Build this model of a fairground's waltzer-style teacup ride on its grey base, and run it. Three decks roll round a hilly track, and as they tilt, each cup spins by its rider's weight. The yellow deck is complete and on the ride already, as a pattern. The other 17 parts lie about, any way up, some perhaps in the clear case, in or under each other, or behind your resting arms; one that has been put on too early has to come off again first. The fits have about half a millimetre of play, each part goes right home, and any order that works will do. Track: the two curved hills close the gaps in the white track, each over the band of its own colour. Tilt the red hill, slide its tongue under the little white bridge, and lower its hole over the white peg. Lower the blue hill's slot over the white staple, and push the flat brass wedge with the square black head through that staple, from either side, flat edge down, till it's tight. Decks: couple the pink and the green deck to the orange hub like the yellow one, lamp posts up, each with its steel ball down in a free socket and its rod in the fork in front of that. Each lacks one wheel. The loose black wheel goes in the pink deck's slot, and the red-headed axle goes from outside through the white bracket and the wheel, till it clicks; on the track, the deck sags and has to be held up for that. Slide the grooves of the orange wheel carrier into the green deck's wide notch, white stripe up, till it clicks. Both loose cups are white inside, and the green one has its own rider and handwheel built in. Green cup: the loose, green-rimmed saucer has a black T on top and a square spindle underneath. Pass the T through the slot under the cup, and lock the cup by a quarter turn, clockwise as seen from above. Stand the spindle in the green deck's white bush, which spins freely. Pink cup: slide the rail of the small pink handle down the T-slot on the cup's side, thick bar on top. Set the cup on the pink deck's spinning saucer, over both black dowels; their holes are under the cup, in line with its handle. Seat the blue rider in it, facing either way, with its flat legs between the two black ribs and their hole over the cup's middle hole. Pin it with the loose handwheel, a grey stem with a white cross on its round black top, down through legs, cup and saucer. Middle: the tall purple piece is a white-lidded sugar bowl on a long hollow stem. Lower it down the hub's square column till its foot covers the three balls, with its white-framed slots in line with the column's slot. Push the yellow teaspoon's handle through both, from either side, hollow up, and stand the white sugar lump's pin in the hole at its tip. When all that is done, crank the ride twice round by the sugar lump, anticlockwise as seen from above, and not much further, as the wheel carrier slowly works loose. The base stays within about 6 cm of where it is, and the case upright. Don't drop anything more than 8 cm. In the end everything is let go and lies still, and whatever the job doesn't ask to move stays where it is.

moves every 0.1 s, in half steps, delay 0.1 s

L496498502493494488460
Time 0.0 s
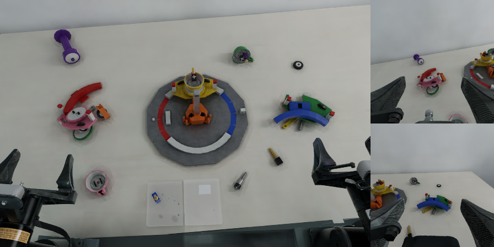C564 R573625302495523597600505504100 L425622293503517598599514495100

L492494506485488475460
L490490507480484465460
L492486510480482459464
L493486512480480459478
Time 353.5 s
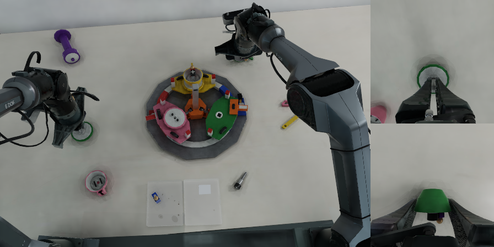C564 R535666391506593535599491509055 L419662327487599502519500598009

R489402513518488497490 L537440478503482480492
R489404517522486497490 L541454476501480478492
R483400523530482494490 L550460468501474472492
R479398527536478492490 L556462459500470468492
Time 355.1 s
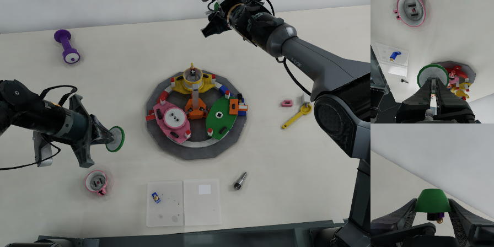C564 R517627397482557580584467542055 L451636308545588512464506593009

R420446448526456505490 L566434471498476454492
R444456461518468505490 L547450480500484468492
R444462455516470505490 L541450482500486468492
R443464445514466505490 L541446480500486466492
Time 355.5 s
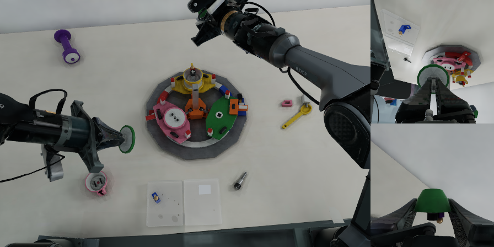C564 R507623391465548580575463555055 L459628305560578518454514588009

R450468451512472505490 L537454480499488470492
R447470443512468505490 L533456484499490474492
R445470435510464504490 L529460487499492476492
R453474440508468504490 L525464489499494480492
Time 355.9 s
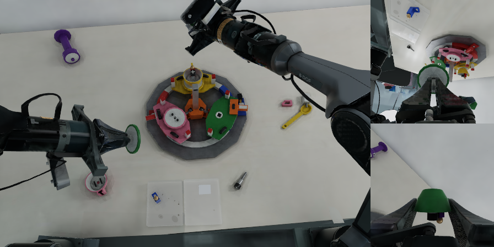C564 R499621383452544576566462564055 L464623302568570523451521584009

R451476431506466506490 L516472491499496484492
R452478424506464506490 L512480493500498490492
R458480428504468506490 L508484494500500492492
R458484422504468504490 L508486494500500494492
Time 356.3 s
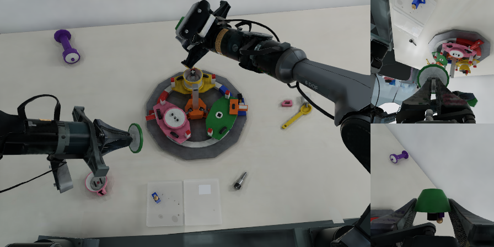C564 R492620373438541567554461574055 L465621302571566524450524583009

R458486416502466504490 L508486496500502494492
R462488420502468504490 L508486496502502494492
R466490416500468504490 L506488496
R468492410498468504490 L504492498
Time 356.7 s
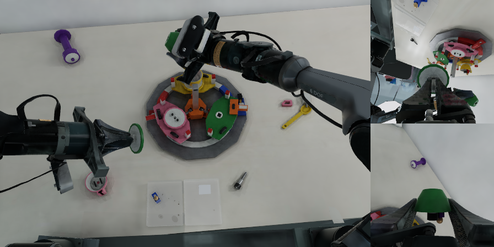C564 R486621362427541555541461583055 L466620301572565524450525583009

R472492413496468506490 L502496500
R474496411496468506490
R479502407496468504490
R481504409496468504490
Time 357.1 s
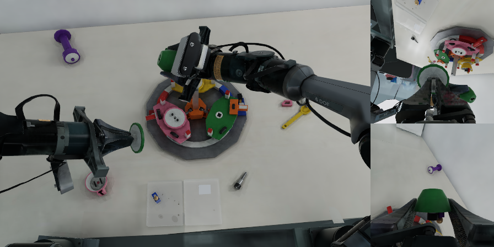C564 R482622348418541541527464590055 L467619301573564524451525583009

R483508407496468504490
R485510405496466504490
R487512405496466504490
R491514403498468506490
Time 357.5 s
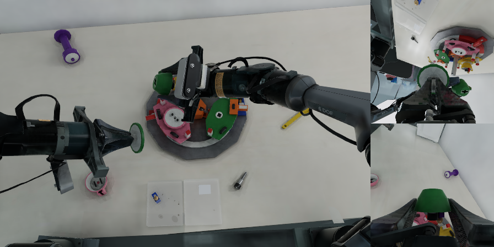C564 R480625335412541525512469594055 L467619301573564524451525584009

R493514404498468508490
R494512412498472510490
R495500434498480510490
R497496446498484510490
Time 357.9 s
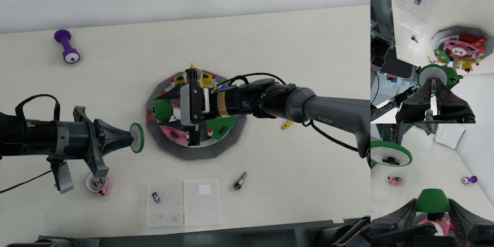C564 R479630320409540508496471596055 L467619301573564524451525584009

R498494452498486510490
R500492454498488510490
R500492460498490510490
R498490466498492508490
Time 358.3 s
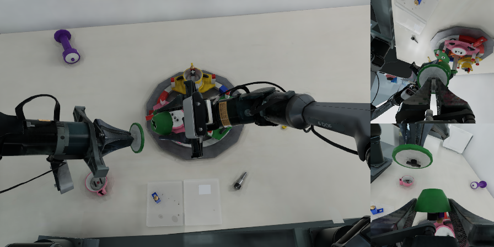C564 R479632313407538501490473596055 L467619301573564524451525584009

R497488470500492508490
R499488472500492508490
R499488474498494508490
R499488474498494508490
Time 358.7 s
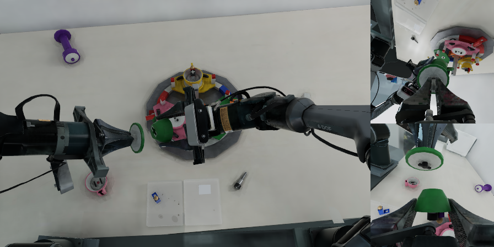C564 R479632310407536497486473595055 L467619301573564524451525584009

R499488478498496508490
R499488482498496506490
R499488488498498506490
R498488490
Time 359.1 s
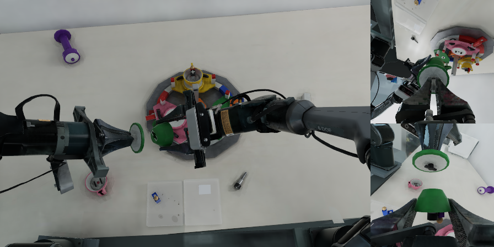C564 R480632308406535495485473595055 L467619301573564524451525584009

R498488490
R498490492
R498490494
R500490496
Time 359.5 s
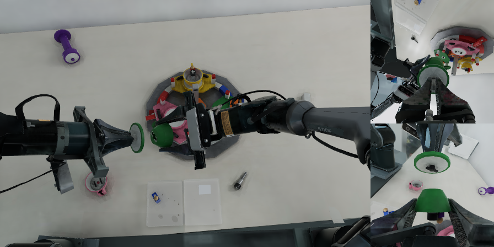C564 R479632307406534494485474595055 L467619301573564524451525584009

R500494498
hold
hold
hold
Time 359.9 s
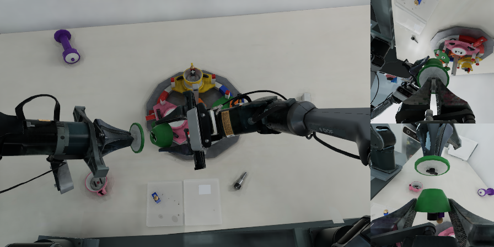C564 R479631306406533494485474595055 L467619301573564524451525583009

L508506504
L514510507
L514510509500500502492
L514514509
L514516509
L514516509500498502492
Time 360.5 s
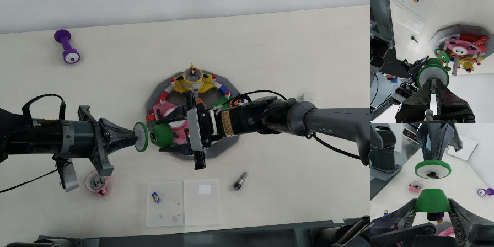C564 R479631306406533494485474595055 L469620302573564524451524584009

L510512506
L510514504
L512518505
L510518502
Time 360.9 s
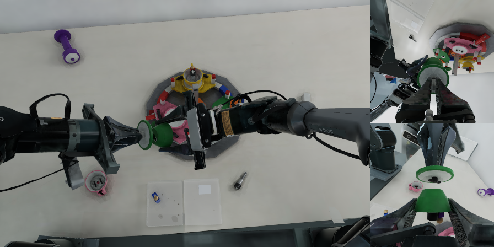C564 R479631306406533494485474595055 L471621303573564525451523584009

L506516500
L502514498
L500512498
L500512498
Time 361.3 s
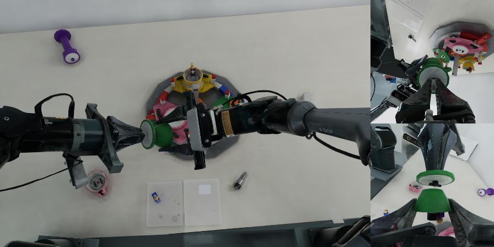C564 R479631306406533494485474595055 L472621304573564525450523584009

L500512498
L500510498
L500506498
hold
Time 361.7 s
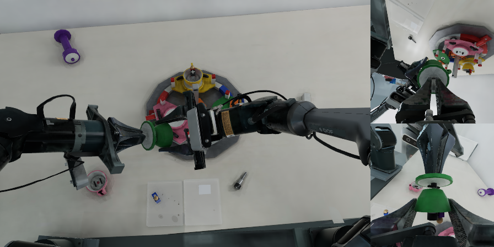C564 R479631306406533494485474595055 L471623304572565525450524583009

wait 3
L502502500
L504504498
L504506498
L504504500
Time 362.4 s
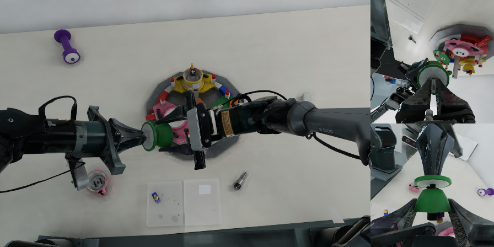C564 R479631306406533494485474595055 L472623303572565525450524583009

L504504502
L506504502
L504502500
hold
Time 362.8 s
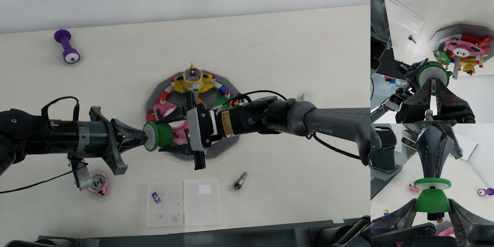C564 R479631306406533494485474595055 L473624303572565525450524583009

hold
hold
L504502502
L506504504
L508504504
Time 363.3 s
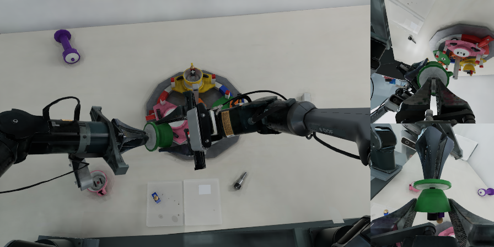C564 R479631306406533494485474595055 L473624304572565525450524583009

L508502504
L504502504512508505492
R500498500498498500490 L502500502524516509492
L500500502531522514492
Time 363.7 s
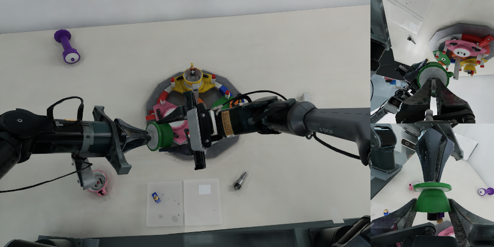C564 R480631307406533494485474595055 L474625304572565525452521585009

L500498502535524514492
R498496498 L500498502537524514492
R496496500 L498498500539526514492
R496496500 L498496500539526514492
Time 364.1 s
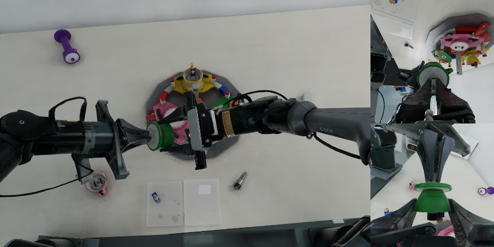C564 R480631307406534494485474595055 L474625304571565527463502593009

R496494500 L500496500537526516492
R498496498 L500496500537524516492
R498496498 L500498500537524514492
R498496498 L498498498539526514492
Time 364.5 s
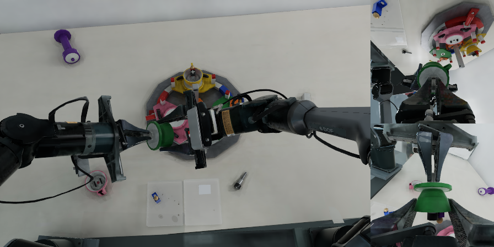C564 R480631307406534494485474595055 L474624305570565531476480595009

R498498498 L500498500539526514492
L500498500537526516492
R498496498 L500496500537526516492
R498496498 L500496500537526516492
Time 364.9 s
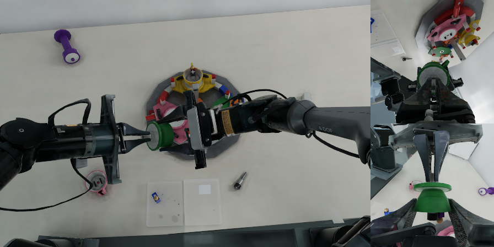C564 R480631307406534494484474595055 L474624305569564533492460591009

L500496500539526514492
L500498498539526514492
L502498498539526514492
L500496500539526516492
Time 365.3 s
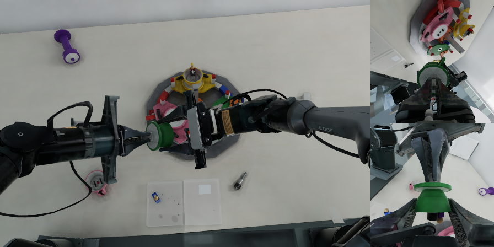C564 R480631307406533494484474595055 L474624305570562536508443582009

L500496500537526516492
L500498500537526516492
L498496502537524514492
L498496502539524514492
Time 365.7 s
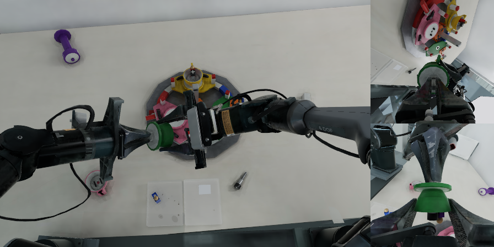C564 R480631307406533494484474595055 L475624305570560539524429567009

L498496502539526514492
L498496502539526516492
L498496502539524516492
L498498500526516509492
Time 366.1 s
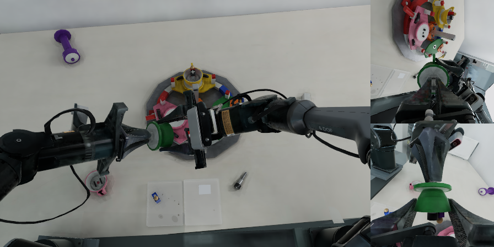C564 R480631307406533494484474595055 L475623305571557540538420547009

L498498500516508505492
L498496500512508505492
L498496500510508506492
L498496500510508506492
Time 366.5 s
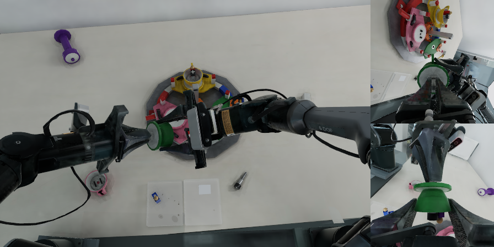C564 R480631307406534494484473595055 L475623305572556541539418542009

L498496500510508506492
L498496500510506506492
L500496500510506504492
L500496500508506504492
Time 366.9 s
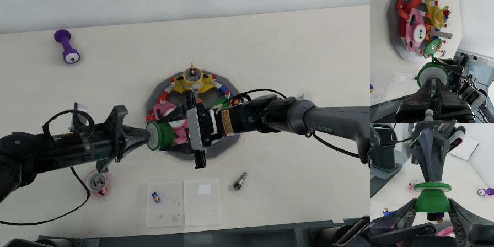C564 R480631307406533494484473595055 L475623305572556542540418541009

L500498500506504504492
hold
hold
hold
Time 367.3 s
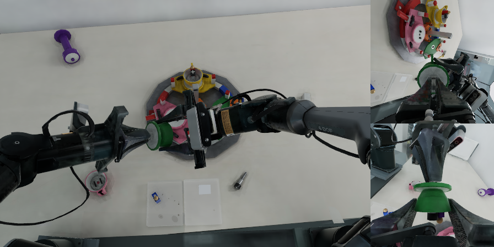C564 R479631307406533494484473595055 L475623305572556542541418539009

hold
L500500500502502500514
L500500500502500500509
L502500500496498498505
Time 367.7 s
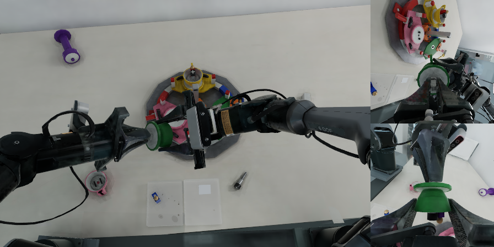C564 R479630306406532492484476596055 L475623304571556542546417533015

R505508510508502496490 L502500502488490491500
R505508510508502496490 L502500502486490491500
R505508510508502496490 L502500500488492491500
R505508510506502496490 L492494498486490491500
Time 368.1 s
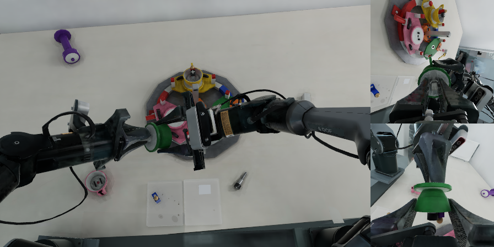C564 R479630305405531492484477596055 L475623304571557542546418533018

R505508510504502496490 L482490493488490491500
R506500532498512492490 L471484483494494498500
R507494556495522488490 L459480472500500504500
R512480577489534487490 L460490464509506516500
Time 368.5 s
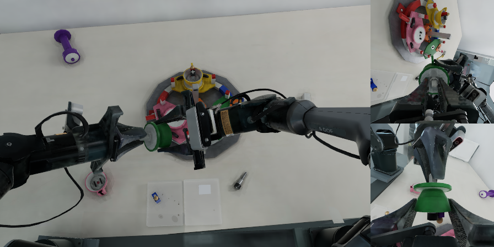C564 R479629306406533493484475595055 L472621304571556542541418539018

R518468591485542489490 L466504460515512527500
R516476573488534493490 L476510469513510525500
R519474569488534495490 L475514473515510525500
R522470571488538495490 L473516473517510527500
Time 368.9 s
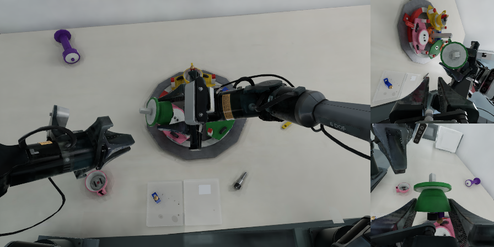C564 R480624318407536508501481598055 L467620299567561544552420531018

R519474561488532495490 L477516479515508523500
R523468567488536499490 L473516481519508527500
R528466574488540501490 L467514484523508529500
R525474561490532502490 L473510489519506525500
